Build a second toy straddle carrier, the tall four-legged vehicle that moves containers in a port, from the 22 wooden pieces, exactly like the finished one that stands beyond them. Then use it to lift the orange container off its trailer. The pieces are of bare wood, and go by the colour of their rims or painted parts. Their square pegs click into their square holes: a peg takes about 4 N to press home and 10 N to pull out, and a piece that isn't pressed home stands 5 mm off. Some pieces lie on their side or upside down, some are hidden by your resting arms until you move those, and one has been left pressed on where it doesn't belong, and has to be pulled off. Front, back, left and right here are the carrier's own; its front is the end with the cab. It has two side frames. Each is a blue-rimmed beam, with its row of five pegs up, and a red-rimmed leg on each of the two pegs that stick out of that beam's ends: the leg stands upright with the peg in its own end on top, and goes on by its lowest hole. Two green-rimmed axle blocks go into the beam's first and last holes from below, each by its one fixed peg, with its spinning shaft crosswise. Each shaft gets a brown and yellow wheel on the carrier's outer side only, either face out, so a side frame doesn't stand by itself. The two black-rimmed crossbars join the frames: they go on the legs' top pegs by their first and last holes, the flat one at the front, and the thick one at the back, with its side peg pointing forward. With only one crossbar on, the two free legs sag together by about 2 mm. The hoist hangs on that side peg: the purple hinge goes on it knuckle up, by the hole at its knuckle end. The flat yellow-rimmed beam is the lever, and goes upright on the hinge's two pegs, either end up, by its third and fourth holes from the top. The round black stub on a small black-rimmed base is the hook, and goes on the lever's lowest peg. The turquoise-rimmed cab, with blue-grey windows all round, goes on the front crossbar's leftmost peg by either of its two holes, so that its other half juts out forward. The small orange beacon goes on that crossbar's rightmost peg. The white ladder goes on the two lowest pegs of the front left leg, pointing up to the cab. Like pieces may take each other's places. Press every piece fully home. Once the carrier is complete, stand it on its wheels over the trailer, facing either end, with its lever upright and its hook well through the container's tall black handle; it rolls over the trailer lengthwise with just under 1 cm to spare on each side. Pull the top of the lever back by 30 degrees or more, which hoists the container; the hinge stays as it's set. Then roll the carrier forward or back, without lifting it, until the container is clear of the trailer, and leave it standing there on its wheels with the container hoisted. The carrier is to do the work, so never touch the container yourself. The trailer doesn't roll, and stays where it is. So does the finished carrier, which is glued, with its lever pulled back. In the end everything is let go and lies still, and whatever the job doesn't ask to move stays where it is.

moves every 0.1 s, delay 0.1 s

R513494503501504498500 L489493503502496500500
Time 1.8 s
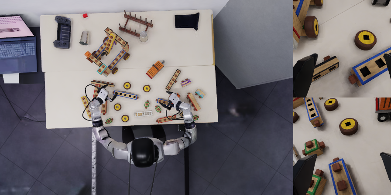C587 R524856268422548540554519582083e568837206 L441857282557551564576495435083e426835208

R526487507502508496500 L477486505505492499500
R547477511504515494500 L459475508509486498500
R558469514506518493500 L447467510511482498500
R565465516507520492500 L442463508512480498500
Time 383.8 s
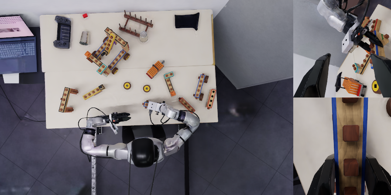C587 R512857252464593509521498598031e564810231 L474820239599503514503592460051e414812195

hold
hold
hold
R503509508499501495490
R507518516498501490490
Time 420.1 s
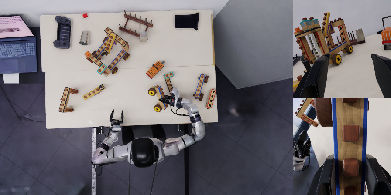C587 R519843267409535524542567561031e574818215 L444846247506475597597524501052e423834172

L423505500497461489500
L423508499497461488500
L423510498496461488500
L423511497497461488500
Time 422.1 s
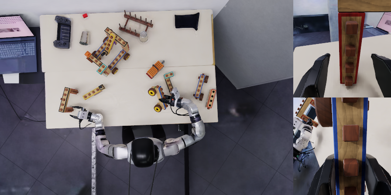C587 R519843267409535524542567561031e574818215 L372858245403503525525500597052e428843191

hold
hold
hold
hold
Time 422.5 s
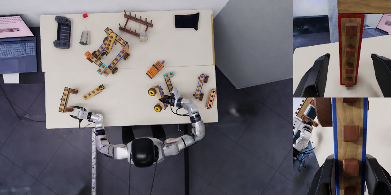C587 R519843267409535524542567561031e574818215 L372857245403502525525500597052e428843192

L497501502
L494501503
L486502503
L480502503
L478502503
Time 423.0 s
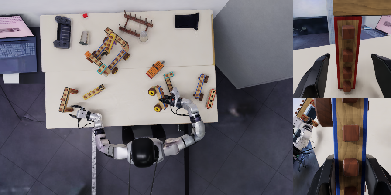C587 R519843267409535524542567561031e574818215 L368857247403502526526500597052e428842194

L479503502
L484503500
L488503499
L494502499500500500460
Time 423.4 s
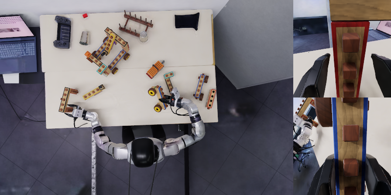C587 R519843267409535524542567561031e574818215 L363858248403502526526501597045e428842198

L497501499501500500460
L499501500501500500462
L499501500501499500469
L500501500500499499469
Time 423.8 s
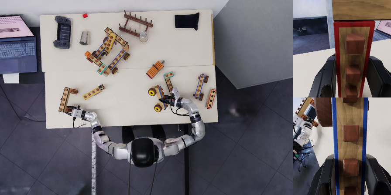C587 R519843267409535524542567561031e574818215 L362858248403501526526500597032e428842198

L500501500500499499469
hold
hold
hold
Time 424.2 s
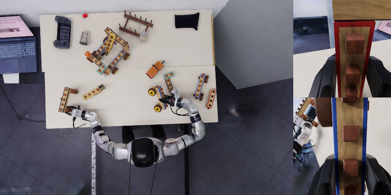C587 R519843267409535524542567561031e574818215 L362858248403502525525500597032e427841198

hold
L500494500
L501487500
L503472497
L504459496
L508445490503503501490
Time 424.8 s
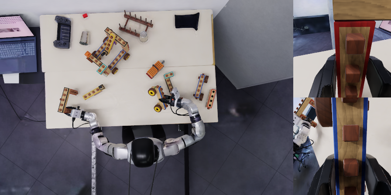C587 R519843267409535524542567561031e574818215 L362850245403503525525503597032e423836191

L513439484503504500490
L520449489501513499490
L526461500501521498490
L530476510499531498490
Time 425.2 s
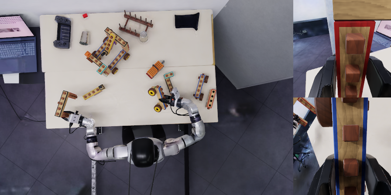C587 R519843267409535524542567561031e574818215 L368837240409508540541508591032e419826177

L532483516498536499490
L533485520498539499490
L533484520499540499490
L533484519499540499490
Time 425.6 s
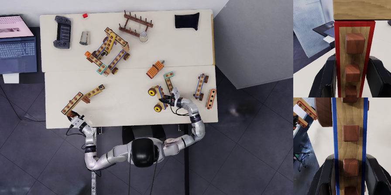C587 R519843267409535524542567561031e574818215 L380838245438518576578512561032e419818168

L532485517498540500490
L530487515497539500490
L528489513496538500490e498493503
L528490512496538500490e495495509
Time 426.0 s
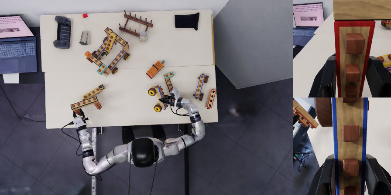C587 R519843267409535524542567561031e574818215 L391837251478524594597511520032e418814166

L526493509495537500490
L525497507493536502490
L525498506493536503490
L525501504493535505490
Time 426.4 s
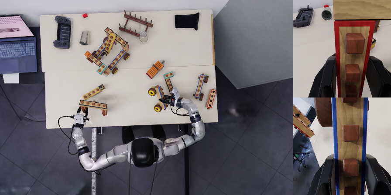C587 R519843267409535524542567561031e574818215 L405836256530534589593511465032e416811176

L524502503493534506490
L522506500493532508490
L521510498492531510490
L521516496490531513490
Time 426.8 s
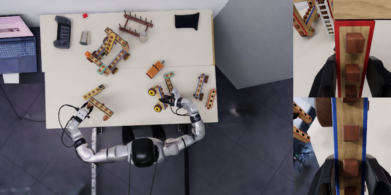C587 R519843267409535524542567561031e574818215 L416835260561541568567518428032e414812189

L521518495490531516490
L521520495490530518490
L522518495492530519490
L523515496495530521490
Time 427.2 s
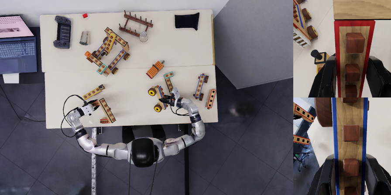C587 R519843267409535524542567561031e574818215 L425838260571558541535521409032e415813200

L523514496497530522490
L524514496498530524490
L525515495499529524490
L526515495500530525490
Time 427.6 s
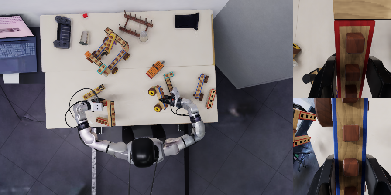C587 R519843267409535524542567561031e574818215 L435843259559580511486523404032e418809209

L527511498502531525490
L527508500504531526490
L526508500504530526490
L526509500504530526490
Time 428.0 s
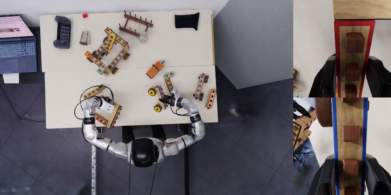C587 R519843267409535524542567561031e574818215 L445846259532595496444515418032e421806215

L526507502504530525490
L519520504503524521490
L513532507502518516490
L503548511502509509490
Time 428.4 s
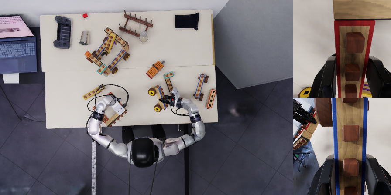C587 R519843267409535524542567561031e574818215 L451853259508599493423502437032e425807221

L498556515502504503490e513516514
L495546513e511512510
L496533508
L499519505
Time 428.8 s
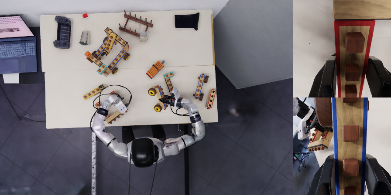C587 R519843267409535524542567561031e574818215 L450871262505600493420500440032e429812225

L501511505
L502504505
L503502505
L503501504
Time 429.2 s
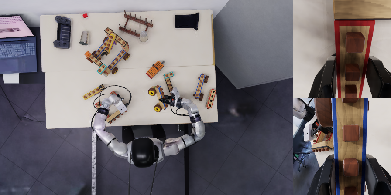C587 R519843267409535524542567561031e574818215 L450873262504600494420500440032e430814225

L503501504
L503501503
L503501503
L503500503
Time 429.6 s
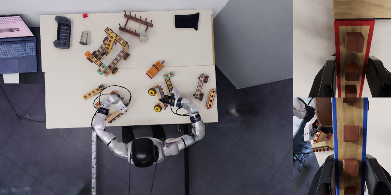C587 R519843267409535524542567561031e574818215 L450873262504600493419500441032e430814225

L503500503
L503501502
L503501502
L503500502
L503500502
L503500502
L503501502
L503500503
L502500503501499500521
L503501502501499500521
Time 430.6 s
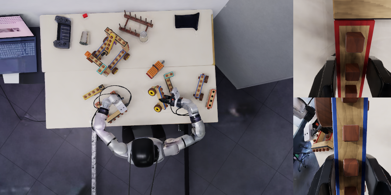C587 R519843267409535524542567561031e574818215 L450874263504600494420500440041e430814225

L503500502501500499517
L502498501
L501498501
L501498501
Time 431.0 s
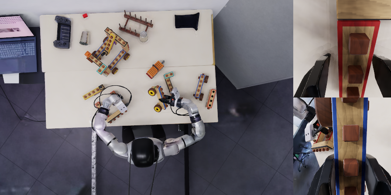C587 R519843267409535524542567561031e574818215 L450874263504600494420500440050e430814226

L501498501
L501490502
L500482502
L497469501
L495461499501499499500
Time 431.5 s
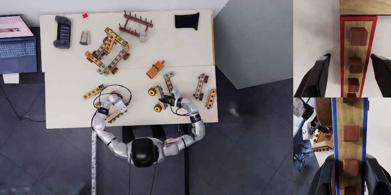C587 R519843267409535524542567561031e574818215 L449867264504600495420500440050e427810223

L480455491504498497500
L468454482507498496500
L453473474510499501500
L450493470512502507500
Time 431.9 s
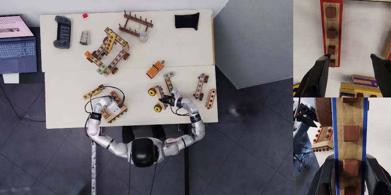C587 R519843267409535524542567561031e574818215 L437853259506600503424506436050e422804215

L455516473510504512500
L464529478507506513500
L477529486505506510500
L480525489503503509500
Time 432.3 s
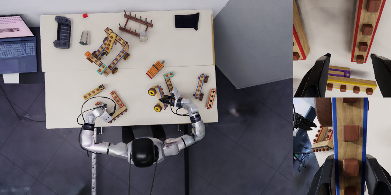C587 R519843267409535524542567561031e574818215 L423860250493599514420503439050e416802203

L490514494502501505500
L494507496
L496503497
L496503496
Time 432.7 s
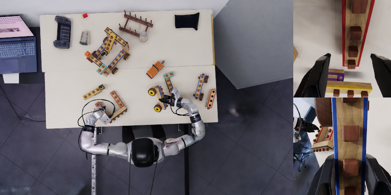C587 R519843267409535524542567561031e574818215 L421863250490598517419502441050e416802201

L496503496
L497503496
L498502497
L498501498
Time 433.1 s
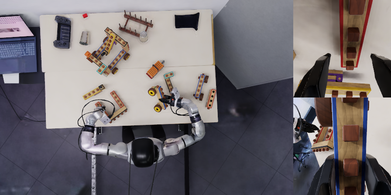C587 R519843267409535524542567561031e574818215 L421864249489598516420501440050e416802200

hold
hold
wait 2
L500504500
L500507501500501501500
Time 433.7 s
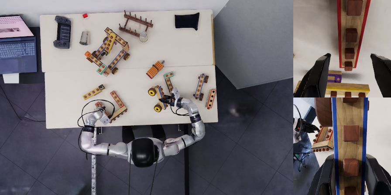C587 R519843267409535524542567561031e574818215 L420864248489598515420500440050e416802201

L498514503
L499519505
L498521505
L496519505
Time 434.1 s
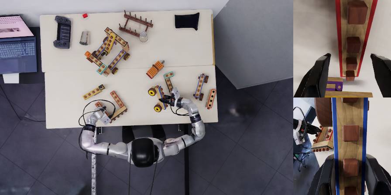C587 R519843267409535524542567561031e574818215 L421870249489598515419500442050e416804202

L496514504
L497511503
L498506502500499500460
L499503502500500500460
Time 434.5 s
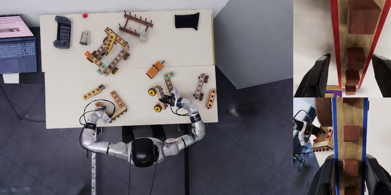C587 R519843267409535524542567561031e574818215 L420875249489598515419500441037e416806204

L500500502500500500463
L500500501500500500470
L500500501500500500470
L501500502500500500470
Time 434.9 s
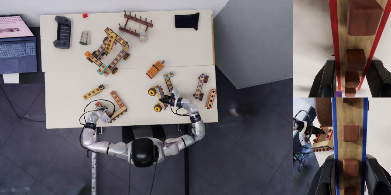C587 R519843267409535524542567561031e574818215 L420875250489598515419500441031e416806204

hold
hold
hold
hold
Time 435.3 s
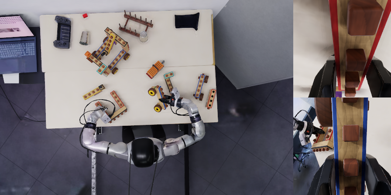C587 R519843267409535524542567561031e574818215 L419875250488598515419499441031e416806204

L500494500
L500487500
L505478498499498497490
L510473497498496493490
L525476494495491481490
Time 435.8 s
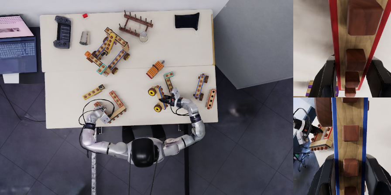C587 R519843267409535524542567561031e574818215 L419869249489599513421499439031e416805203

L536482491492485473490
L542485489490481467490
L543485489490479466490
L543486488489479465490
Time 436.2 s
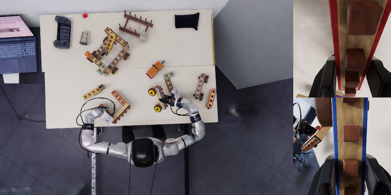C587 R519843267409535524542567561031e574818215 L432865245521598502438515423031e416804202

L543486488489479465490
L543485490490479465490
L543484490490479465490
L545483490490480464490
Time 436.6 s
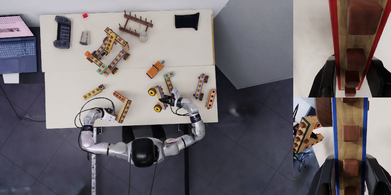C587 R519843267409535524542567561031e574818215 L445862240556583498468520408031e415805200

L545482490490480464490
L544482491490479465490
L543481491490479465490
L539481492491481468490
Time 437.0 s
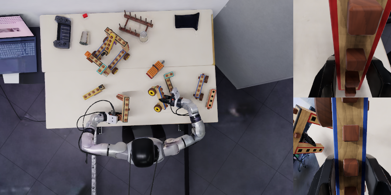C587 R519843267409535524542567561031e574818215 L460859236583555507500512401031e415806198

L535482493492483470490
L527484495495488477490
L521486496497491482490
L512489499500495489490
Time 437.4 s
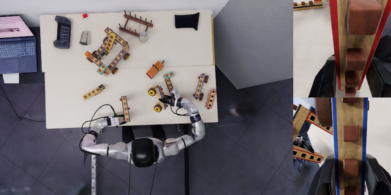C587 R519843267409535524542567561031e574818215 L469856234593533519520500402031e414809197

L508491499501498493490
L504492499501500496490
L503493499501500497490
L503494498501501497490
